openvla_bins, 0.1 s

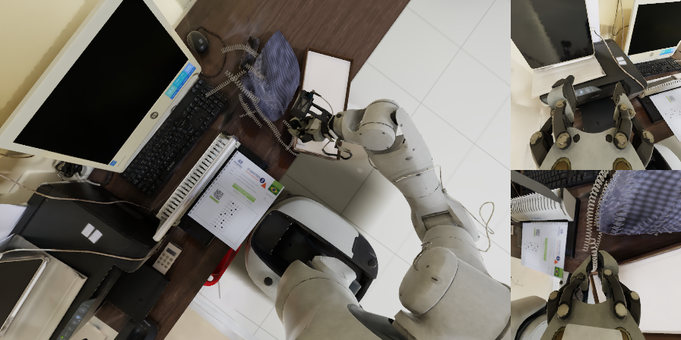R 110 -125 681, -72 -8 69, 43 -83 36, 8. L -406 402 483, -58 -77 26, 80 -61 0, 64. Camera 780, 3 1 -100

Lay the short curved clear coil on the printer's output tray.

127 138 120 128 127 124 0 146 120 137 124 125 140 74
